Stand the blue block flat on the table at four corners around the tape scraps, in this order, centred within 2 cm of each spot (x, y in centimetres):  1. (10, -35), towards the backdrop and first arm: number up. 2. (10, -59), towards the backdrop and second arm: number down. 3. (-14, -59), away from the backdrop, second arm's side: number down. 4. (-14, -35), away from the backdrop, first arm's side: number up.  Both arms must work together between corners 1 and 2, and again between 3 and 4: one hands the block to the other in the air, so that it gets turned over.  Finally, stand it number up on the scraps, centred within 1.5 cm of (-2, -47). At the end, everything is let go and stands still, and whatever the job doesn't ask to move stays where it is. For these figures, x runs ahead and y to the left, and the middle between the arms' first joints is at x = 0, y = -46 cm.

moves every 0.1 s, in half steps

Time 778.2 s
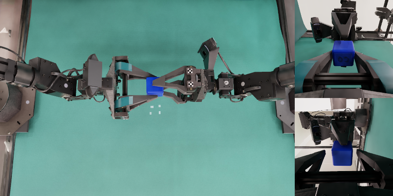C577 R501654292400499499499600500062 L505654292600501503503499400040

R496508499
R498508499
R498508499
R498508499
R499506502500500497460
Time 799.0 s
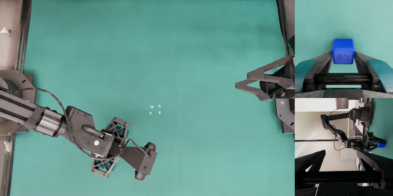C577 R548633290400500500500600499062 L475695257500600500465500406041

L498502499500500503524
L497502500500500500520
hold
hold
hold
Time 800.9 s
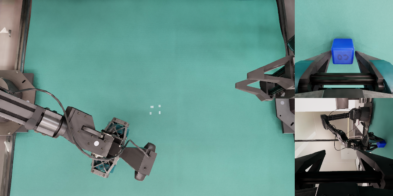C577 R548633290400500500500600499062 L475696256500600500465500406048

L501498498500500500460
L500500500500500500461
L500500500502502501461
L502500501500500500461
L505482503
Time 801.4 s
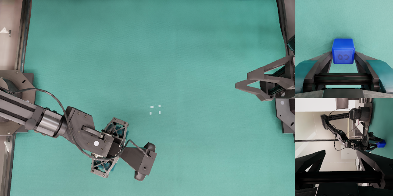C577 R548633290400500500500600499062 L474696256499600500465500406040

L509466509500498500490
L531444529500488500490
L557434552500480497490
L584444583500470497490
L602458602500466497490
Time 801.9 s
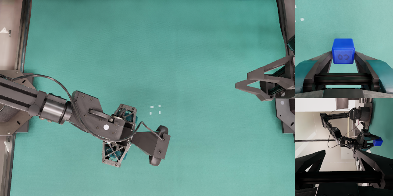C577 R548633290400500500500600499062 L484685266499600500477500403040

L602488605500466500490
L596510603499470502490
L581532583499478502490
L568544570500482500490
L547552545500488500490
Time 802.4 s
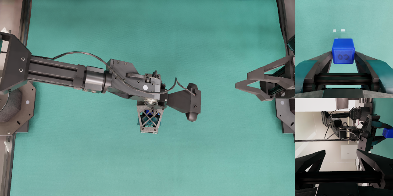C577 R548633290400500500500600499062 L501688285499600500496500400040

L532554527500494500490
L518544513
L510534507
L508520506
L505512506
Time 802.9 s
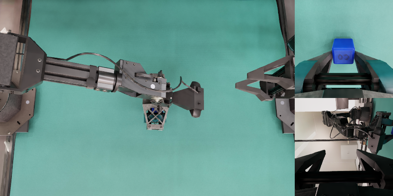C577 R548633290400500500500600499062 L504695287499600500498500400040

L504508505
L504508505
L504508505
L504506505
L502504504500500500524
L504502505500500500524
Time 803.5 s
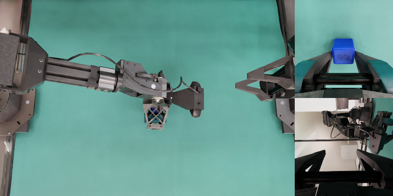C577 R548633290400500500500600499062 L504696287499600500498500400050

L502502504500498500520
hold
hold
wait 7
L500480497
L498462499
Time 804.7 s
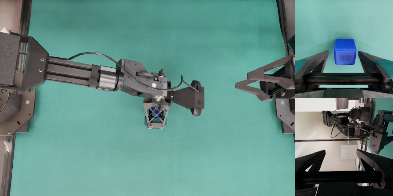C577 R548633290400500500500600499062 L504695288498600500498500400062

L492422497
L488386499
L472370498
L457374499
L454404500
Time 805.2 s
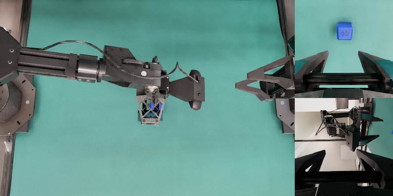C577 R548633290400500500500600499062 L500674288499600500498500400062

L452438498
L467470499
L481486499
L490496498
L491496499
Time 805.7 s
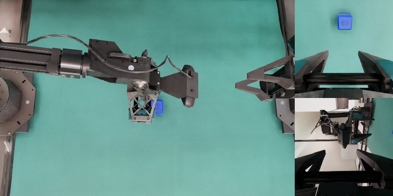C577 R548633290400500500500600499062 L495669288499600500498500400062

L492496497
L494496498
L495500497
L497500498
hold
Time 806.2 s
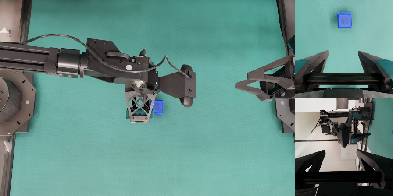C577 R548633290400500500500600499062 L494668288499600500498500400062

hold
hold
hold
hold
hold
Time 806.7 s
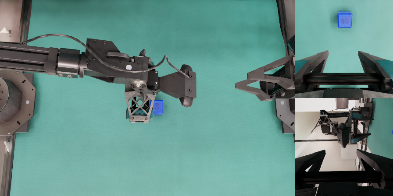C577 R548633290400500500500600499062 L494668288499600500498500400062

hold
hold
hold
hold
hold
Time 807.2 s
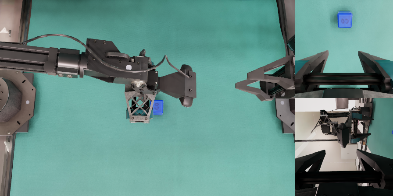C577 R548633290400500500500600499062 L494668288499600500498500400062

done
